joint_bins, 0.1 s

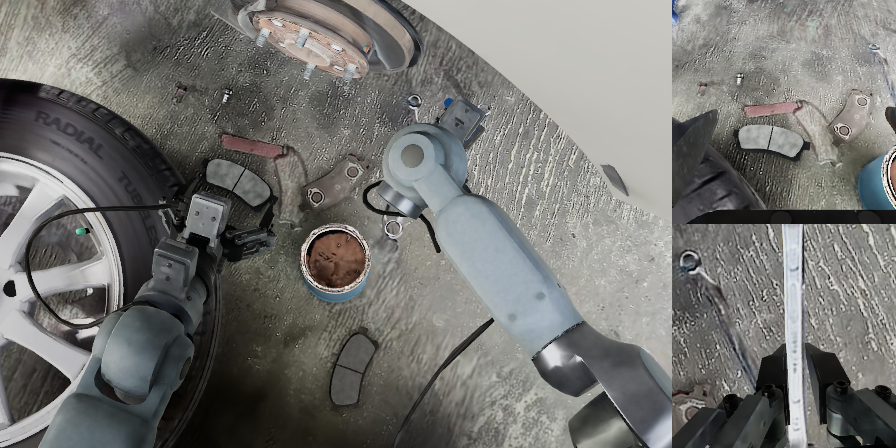R joints -33 82 -21 65 96 -15 72, 513 -61 73, 26 -12 -96, -49 -87 -3, 14. L joints 93 -69 -25 -115 -17 29 -4, 411 202 209, 78 -14 -61, -18 -98 0, 101. Camera 115 32 1434, 21 3 -98, 13 -99 0

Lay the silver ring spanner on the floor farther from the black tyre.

122 122 128 138 128 129 131 0 128 128 128 128 128 128 128 255
